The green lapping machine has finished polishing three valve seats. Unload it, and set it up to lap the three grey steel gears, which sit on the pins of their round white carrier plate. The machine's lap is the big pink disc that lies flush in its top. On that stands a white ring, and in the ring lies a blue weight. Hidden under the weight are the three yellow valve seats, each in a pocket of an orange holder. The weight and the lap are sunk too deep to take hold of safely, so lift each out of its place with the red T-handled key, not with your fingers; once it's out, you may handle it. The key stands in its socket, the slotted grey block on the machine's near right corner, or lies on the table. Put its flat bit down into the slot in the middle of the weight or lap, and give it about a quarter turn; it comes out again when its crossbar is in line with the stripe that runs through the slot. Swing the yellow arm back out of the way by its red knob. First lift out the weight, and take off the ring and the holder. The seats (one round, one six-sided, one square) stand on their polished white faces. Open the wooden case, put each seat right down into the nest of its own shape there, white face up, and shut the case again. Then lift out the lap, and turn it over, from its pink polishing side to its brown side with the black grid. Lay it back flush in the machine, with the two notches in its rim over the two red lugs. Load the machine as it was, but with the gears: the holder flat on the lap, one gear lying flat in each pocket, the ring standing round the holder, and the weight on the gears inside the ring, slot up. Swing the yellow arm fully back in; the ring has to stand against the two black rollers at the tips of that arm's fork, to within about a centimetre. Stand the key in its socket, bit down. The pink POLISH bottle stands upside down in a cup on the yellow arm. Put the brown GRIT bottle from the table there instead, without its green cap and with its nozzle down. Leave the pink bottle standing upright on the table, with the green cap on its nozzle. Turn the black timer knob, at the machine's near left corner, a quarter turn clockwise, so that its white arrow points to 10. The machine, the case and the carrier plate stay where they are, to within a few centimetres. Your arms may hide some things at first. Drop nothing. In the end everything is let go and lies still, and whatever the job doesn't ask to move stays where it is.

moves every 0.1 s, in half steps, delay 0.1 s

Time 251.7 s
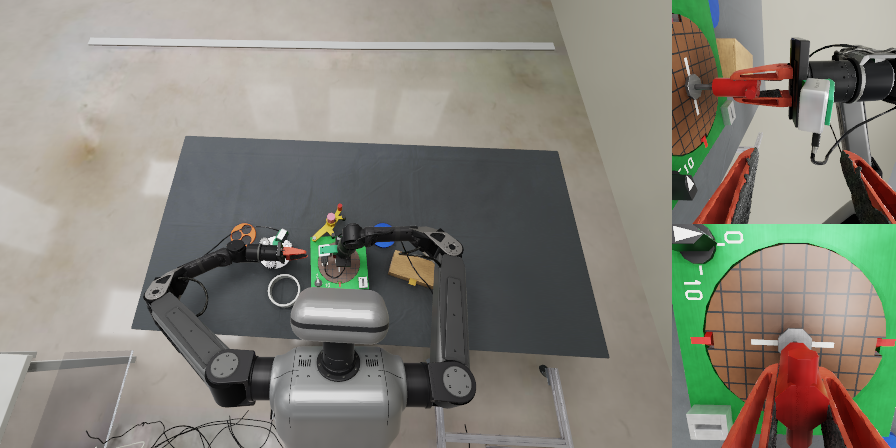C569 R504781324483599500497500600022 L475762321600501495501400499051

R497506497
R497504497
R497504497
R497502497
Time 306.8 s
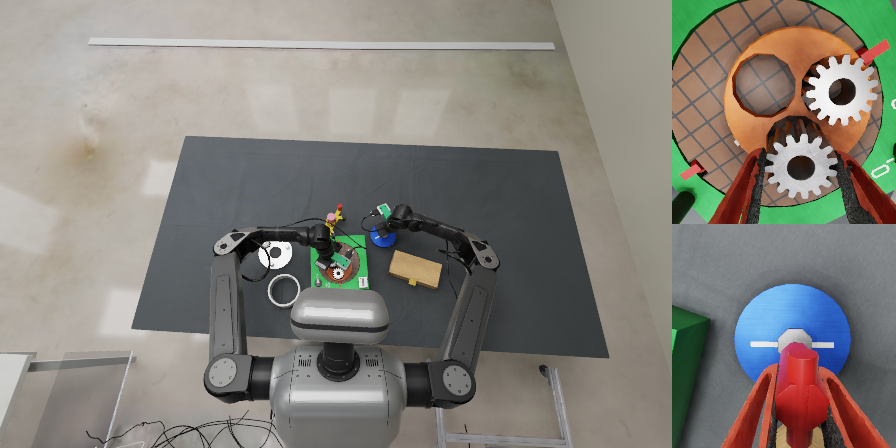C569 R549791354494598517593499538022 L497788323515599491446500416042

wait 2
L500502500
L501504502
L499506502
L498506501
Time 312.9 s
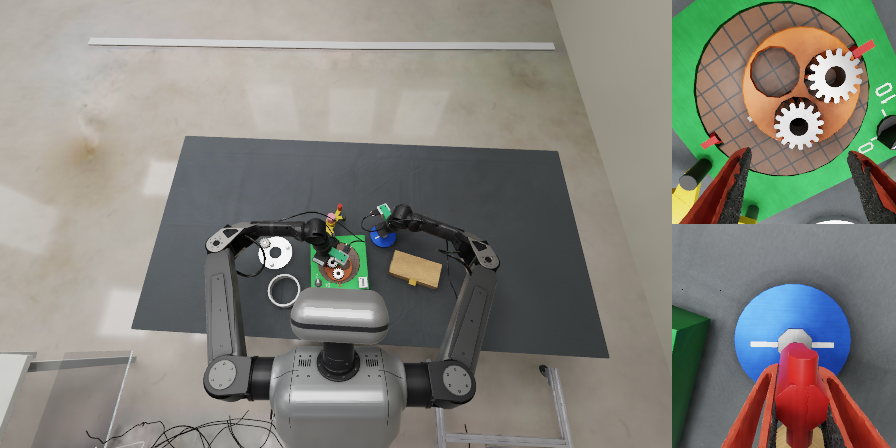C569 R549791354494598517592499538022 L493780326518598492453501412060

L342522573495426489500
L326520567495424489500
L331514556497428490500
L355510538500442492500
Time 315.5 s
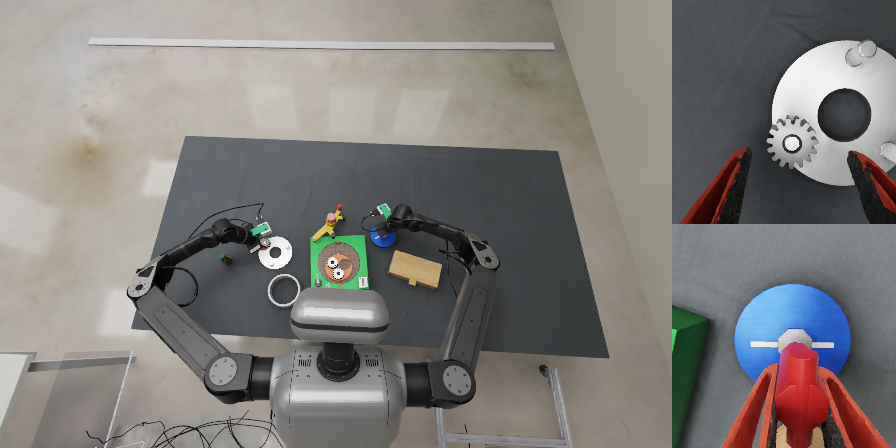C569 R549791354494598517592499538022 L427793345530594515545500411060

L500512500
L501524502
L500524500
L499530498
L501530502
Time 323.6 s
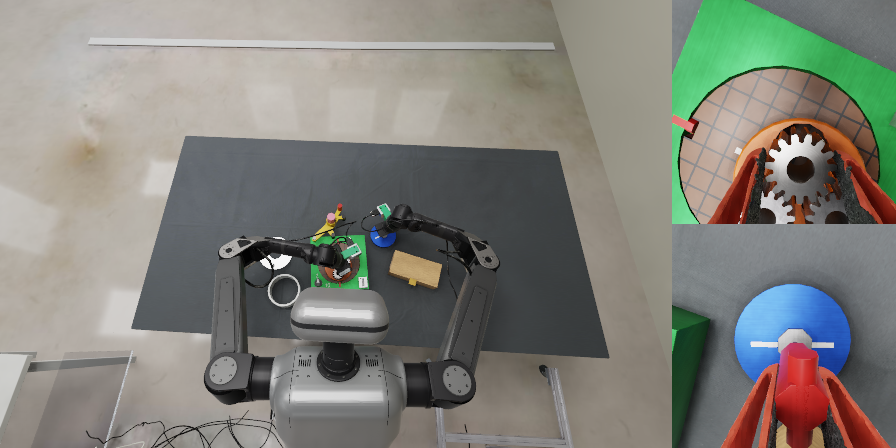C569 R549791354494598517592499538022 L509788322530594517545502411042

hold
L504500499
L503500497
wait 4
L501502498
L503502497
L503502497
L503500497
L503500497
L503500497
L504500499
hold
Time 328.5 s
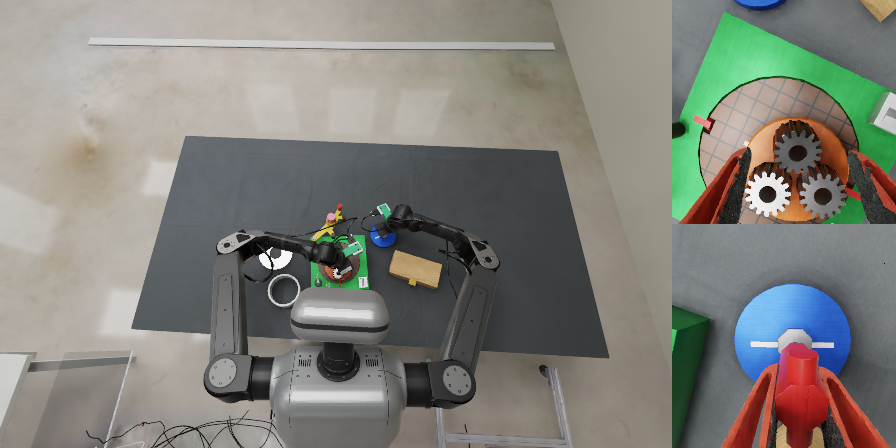C569 R549791354494598517592499538022 L509779322530594517545502411061

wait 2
L496510499506500492500
L495522497512500484500
L492532492514498482500
L491530490512498484500
L492524494512500484500
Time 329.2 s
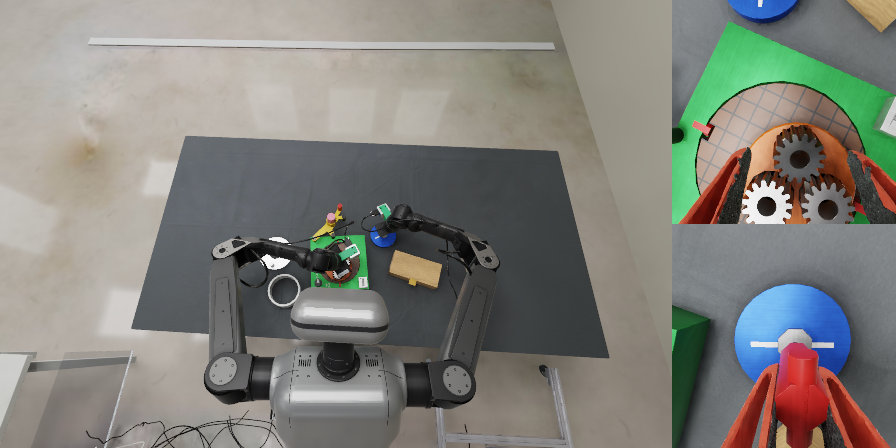C569 R549791354494598517592499538022 L509783321540588526545506411061

L493522496511500487500
L491522496509500489500
L495514495505500495500
L498514499501500498495
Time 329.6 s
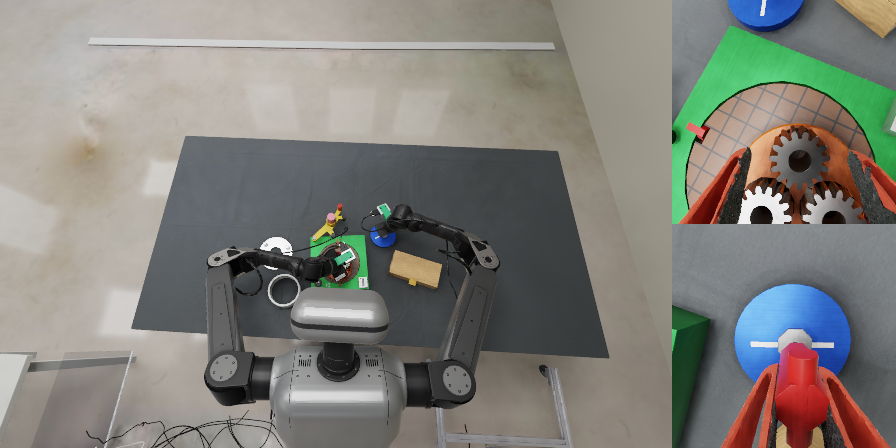C569 R549791354494598517592499538022 L508786321547583531546507411061

L502512501500500500495
L503514503
L503514503
L505512503
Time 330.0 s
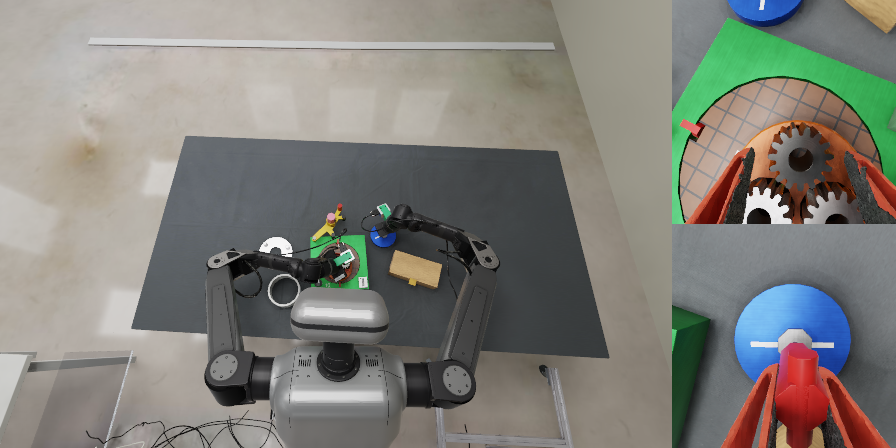C569 R549791354494598517592499538022 L508789321546583531546507411056

L505510503
L504508501
L506508500
L506508500
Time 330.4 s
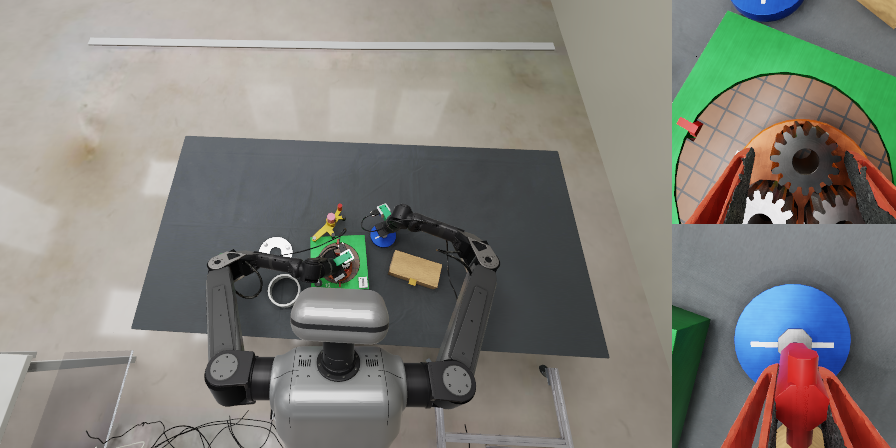C569 R549791354494598517592499538022 L508790322546583531546507412056

L506506500
L506504498502502499460
L506502498502502499460
L506502498500500500460
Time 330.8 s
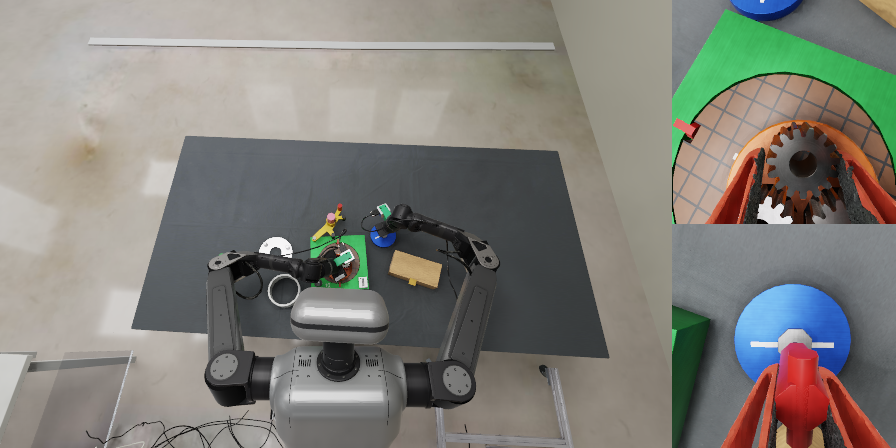C569 R549791354494598517592499538022 L508791322547583531546507411041

L504500501500500500460
L504500499500500500460
L504502499500500500460
L504494499
L504488499
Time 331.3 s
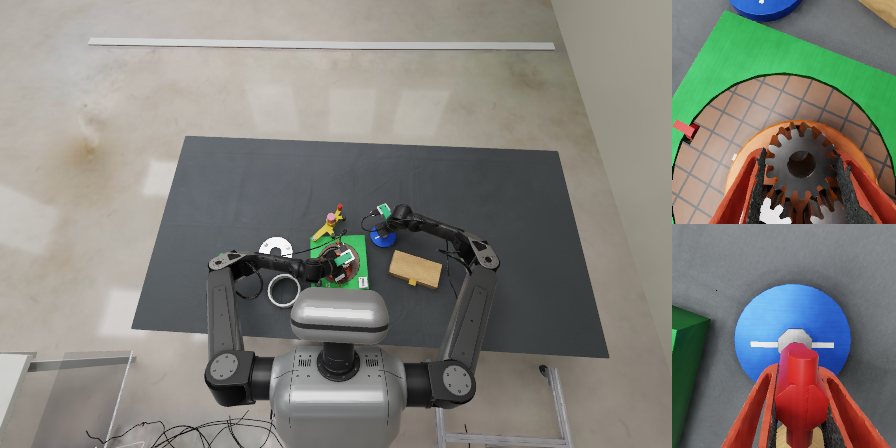C569 R549791354494598517592499538022 L508791322546583531546508411041

L502488499491500511490
L501490502481502522490
L505486505478502525490
L506482507478502525490
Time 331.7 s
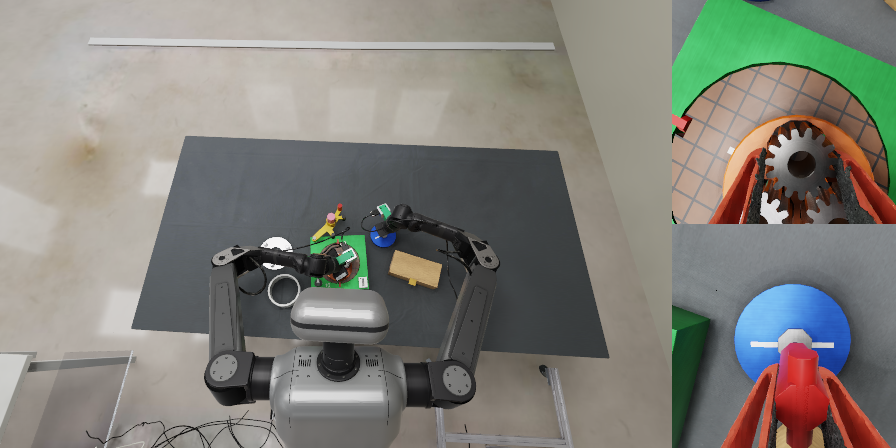C569 R549791354494598517592499538022 L508791321538590523546503411041

L507486504488502516490
L508488506
L502496501
L499496502
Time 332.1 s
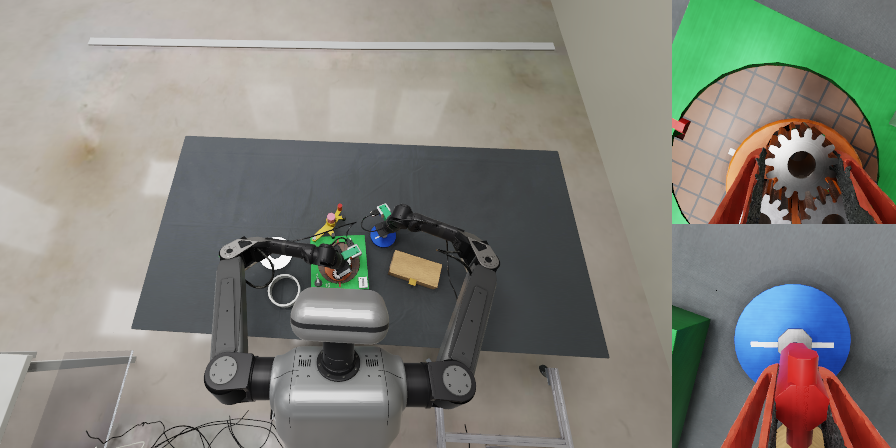C569 R549791354494598517592499538022 L509789321530594515545500411041

L499496502
L498496501
L499496502
L499496502
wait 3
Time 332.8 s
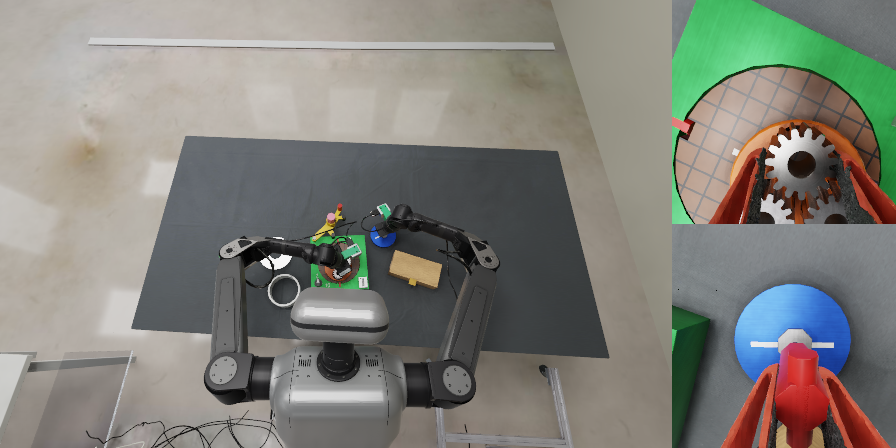C569 R549791354494598517592499538022 L509789322530594515545500411041

hold
L498500499
L497498497
L497498497501500498490
L497498497
L495500497
L496502501
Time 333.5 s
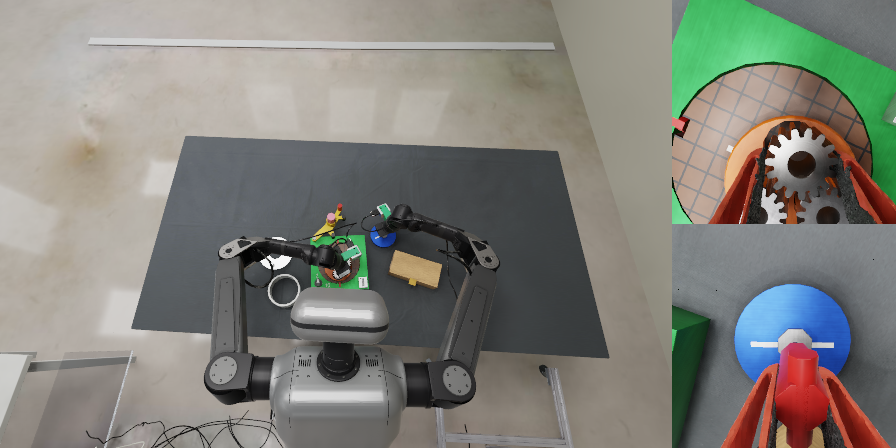C569 R549791354494598517592499538022 L509788320530594515544500410041

hold
hold
hold
hold
hold
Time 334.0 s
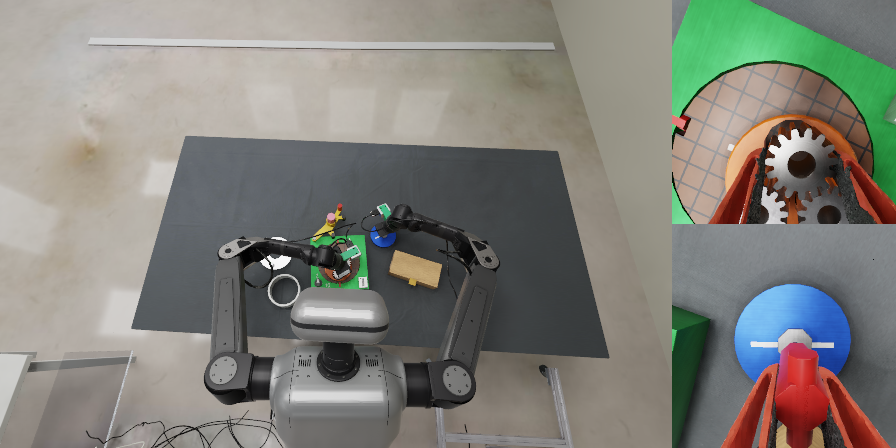C569 R549791354494598517592499538022 L508789321530594515545500410041

hold
hold
L501502502
L499502502
L499502504
L498502507
L500502506
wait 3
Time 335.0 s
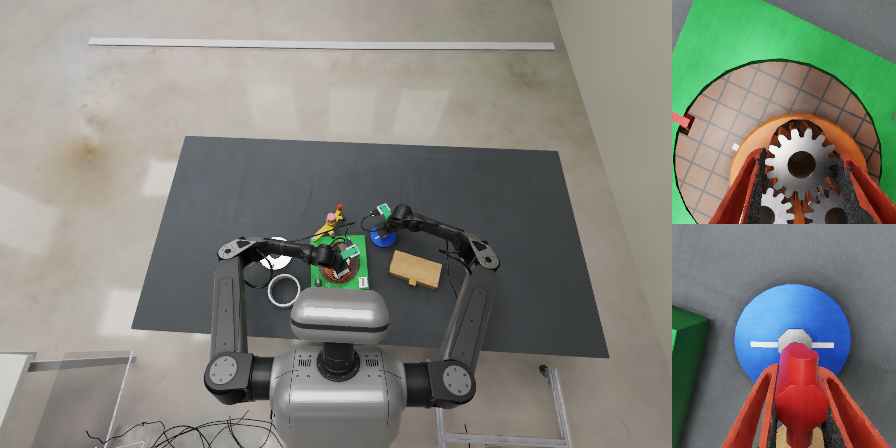C569 R549791354494598517592499538022 L508789321530594516545501411041

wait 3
L500502500
L500504500
L501506498
L501506498
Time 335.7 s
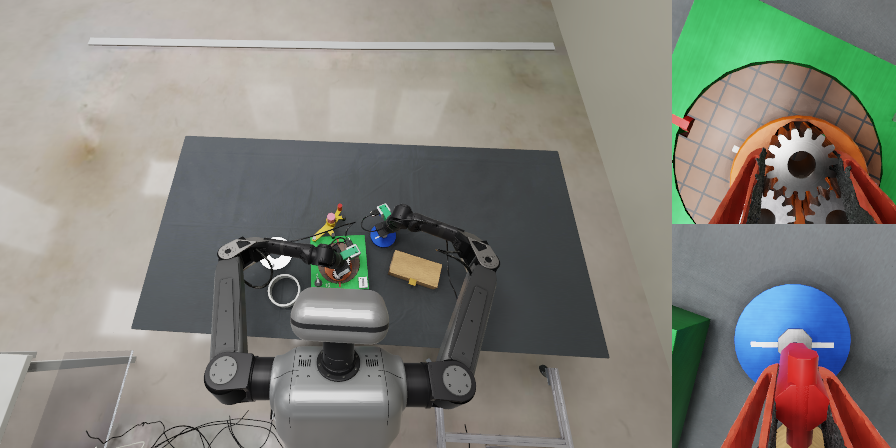C569 R549791354494598517592499538022 L508789321530594515545500410041

L501506498
L502506499
L502506499
hold
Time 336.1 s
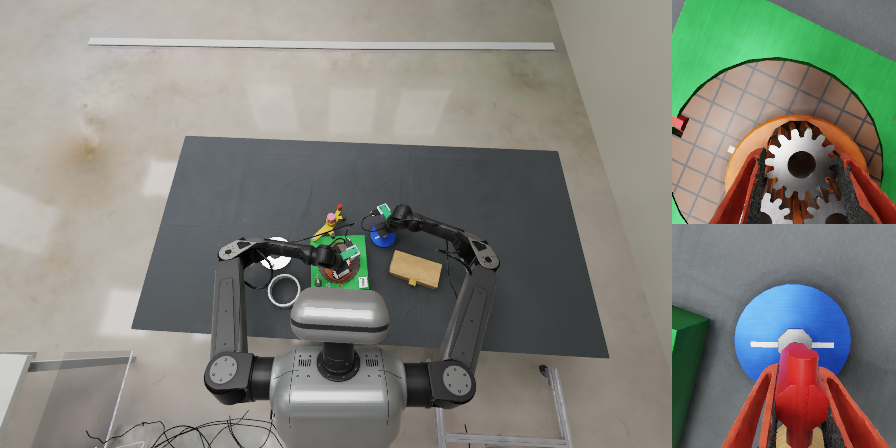C569 R549791354494598517592499538022 L508790321530594515545500411041

hold
hold
hold
hold
hold
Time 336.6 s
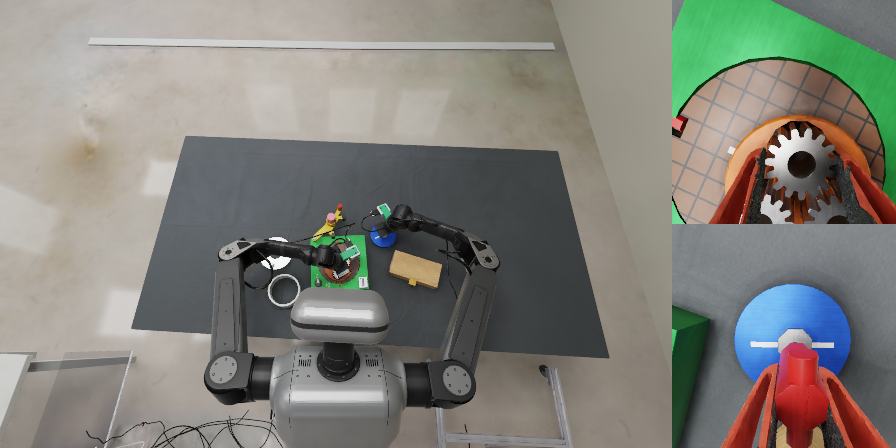C569 R549791354494598517592499538022 L508791321530594515545500411041

L500502500
L500506500
L500506500501500502514
L500502500501500502509
L500500500500500500508
hold
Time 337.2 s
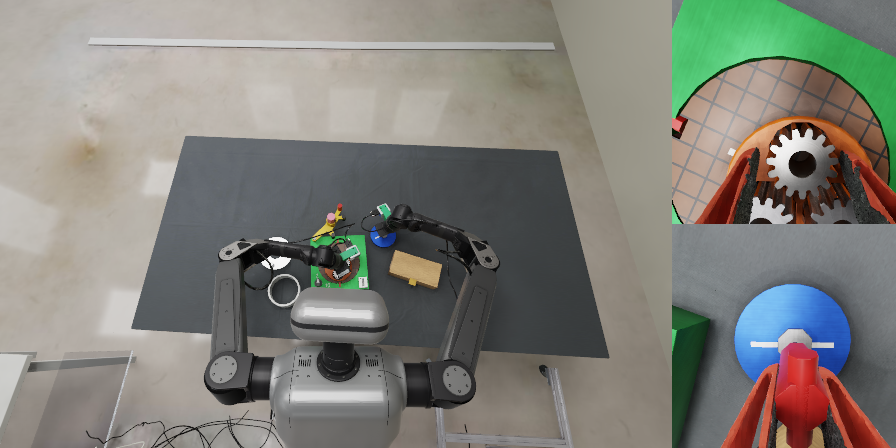C569 R549791354494598517592499538022 L508791322530594516545501411050

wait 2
L499490498
L499476496
L498466499
L498478499
L498482499499498502484
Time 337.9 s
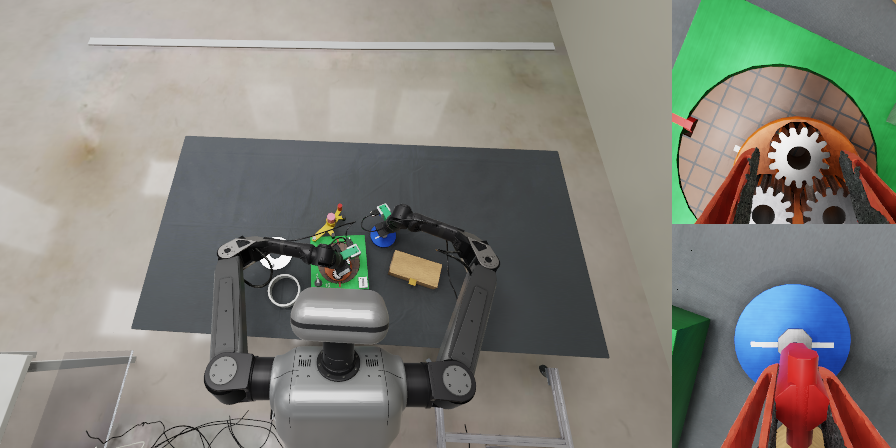C569 R549791354494598517592499538022 L508787322531594516544501410050

L498476499498498501484
L498468499500500500490
L498466501
L499474498
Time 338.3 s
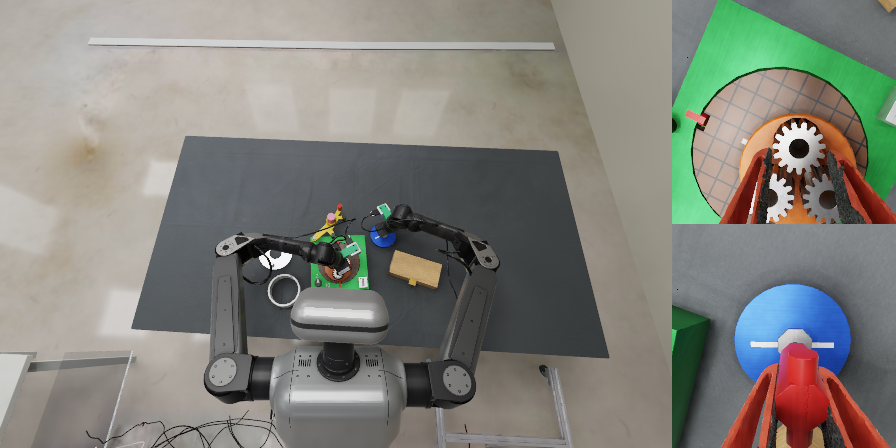C569 R549791354494598517592499538022 L508782322530594516545501411035

L499486498
L499496498
hold
hold
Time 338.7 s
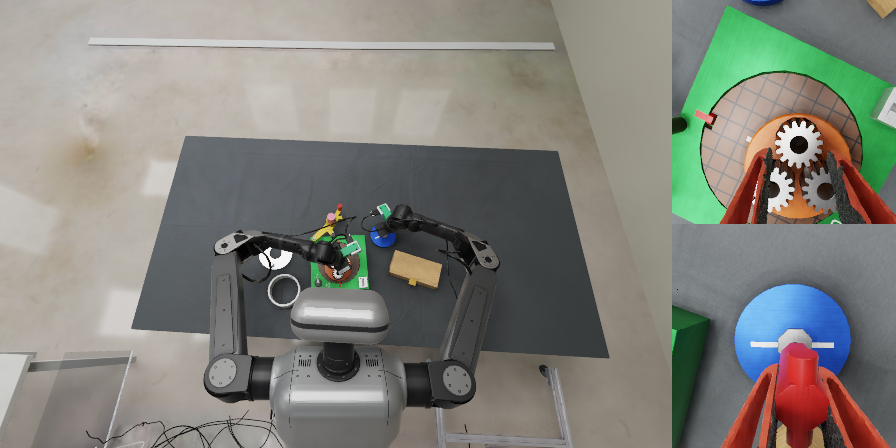C569 R549791354494598517592499538022 L508780322530594516545501411034

hold
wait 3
L492502500
L476508503499500498500
L448516506498502494500
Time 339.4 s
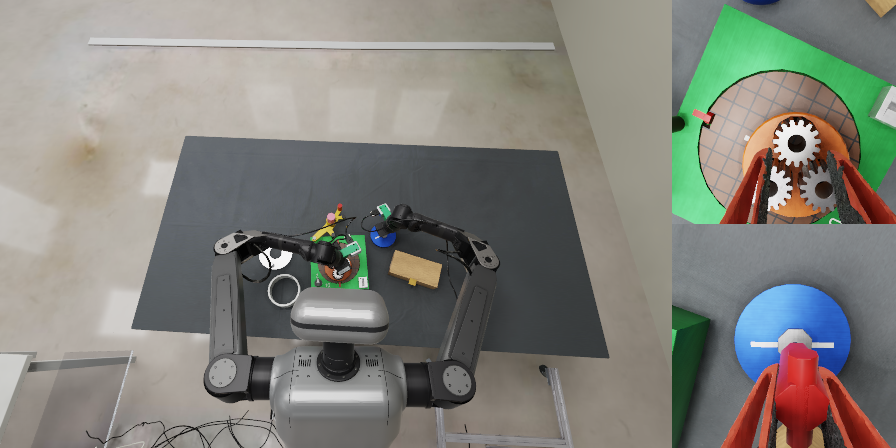C569 R549791354494598517592499538022 L507780321531594516544501410034

L418524512498500492500
L391530512498498492500
L375530506500498492500
L362528497502496491500
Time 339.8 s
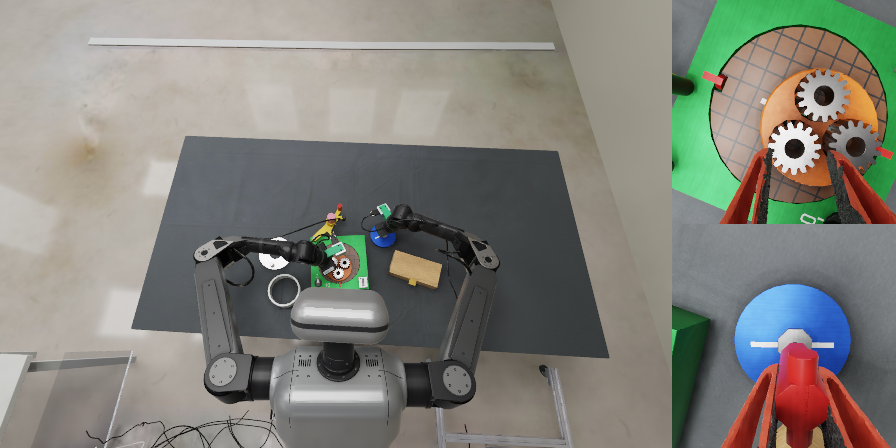C569 R549791354494598517592499538022 L494784322536592513541497409034

L356524488504496491500
L355520480504496493500
L358514473505494495500
L371506468507496496500
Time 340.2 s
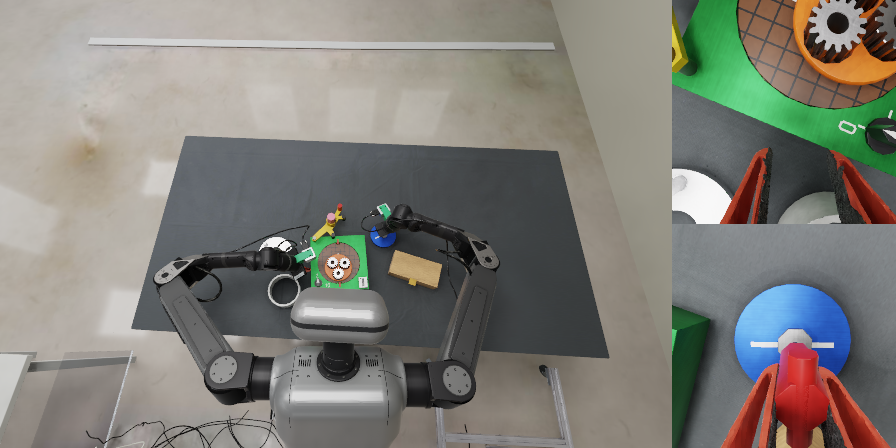C569 R549791354494598517592499538022 L467788317543589515540496408034

L386500465510496497500
L406498468508496498500
L428498474506496498500
L454498484
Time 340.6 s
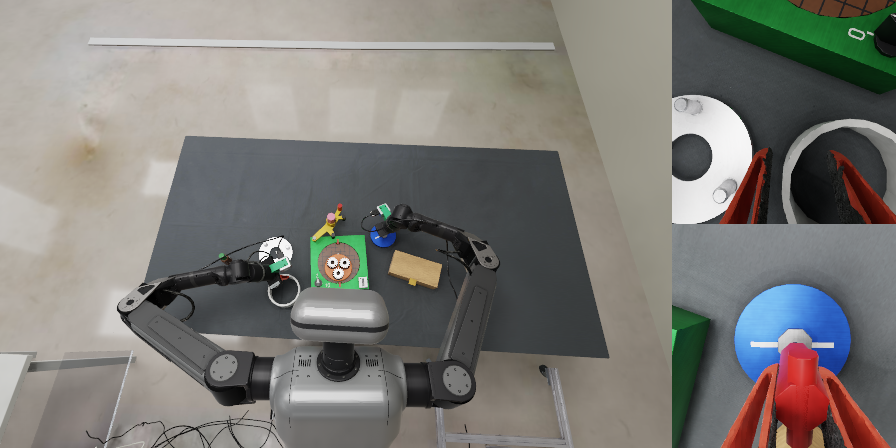C569 R549791354494598517592499538022 L449787311545587520541500409034

L479498491
L493500498
hold
hold
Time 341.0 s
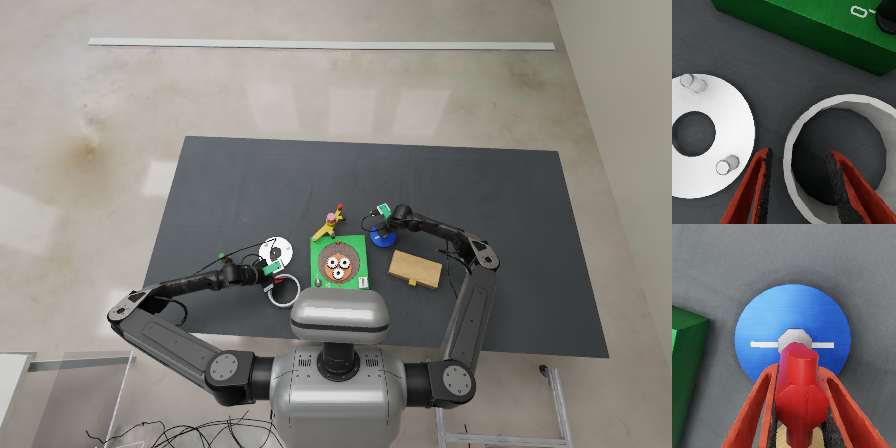C569 R549791354494598517592499538022 L447787310545587521542500409034

hold
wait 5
L499510502500504500492
L497522503500506500492
L493532504498504501495
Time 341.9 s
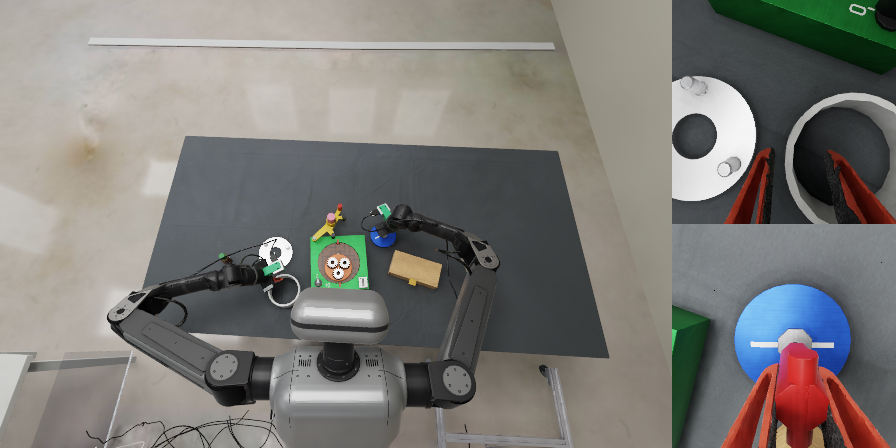C569 R549791354494598517592499538022 L446789311545587521539502408027

L497524503
L501522502498504501500
L505526503498506499500
L502532501498506499500
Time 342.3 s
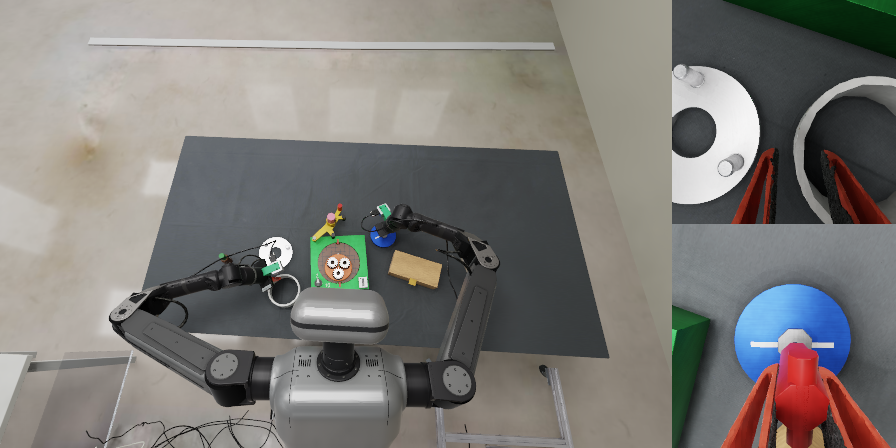C569 R549791354494598517592499538022 L445794311546587519536502407027

L502520501
L504520501
L507522502
L506526500
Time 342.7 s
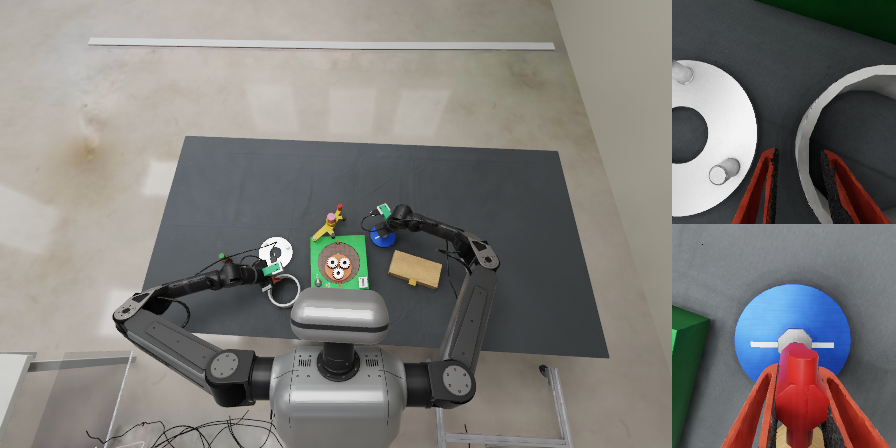C569 R549791354494598517592499538022 L444798311546587518536501407027

L506518500
L504512501
L504506501500502500473
L505502503500502500473
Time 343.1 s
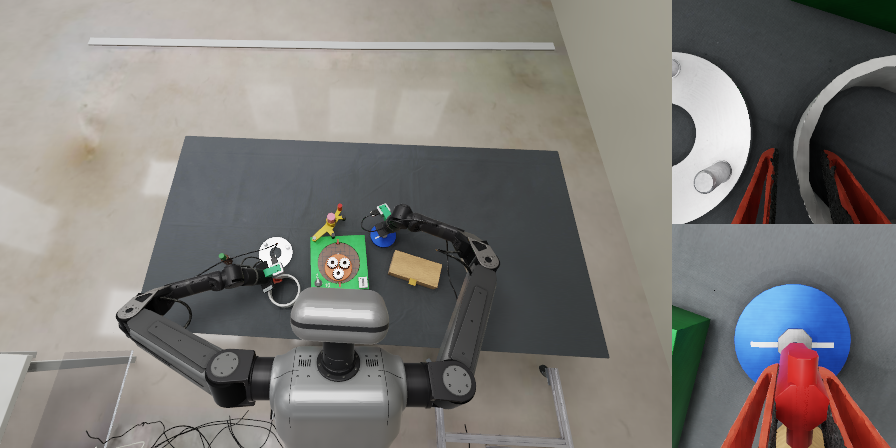C569 R549791354494598517592499538022 L444800311546587518535500406014

L505500503500500500486
L502502501500500500493
L504502501500500500493
L502502501500500500493
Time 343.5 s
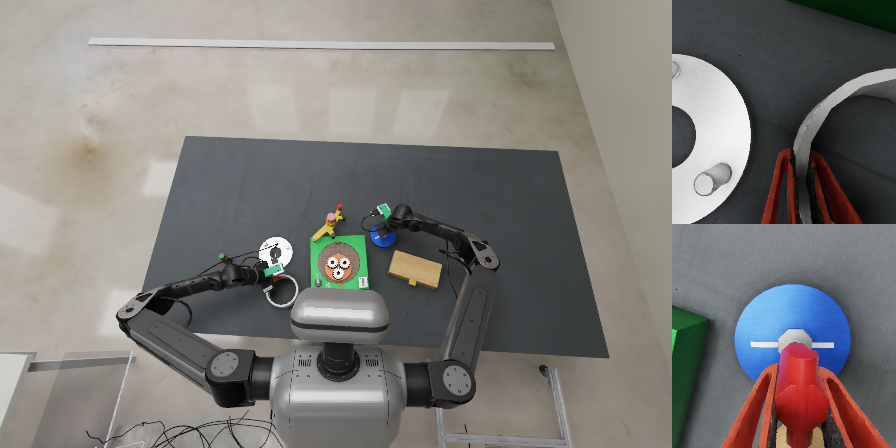C569 R549791354494598517592499538022 L445800311546587518535501406008

L502494501
L500486500
L499476498
L500466500
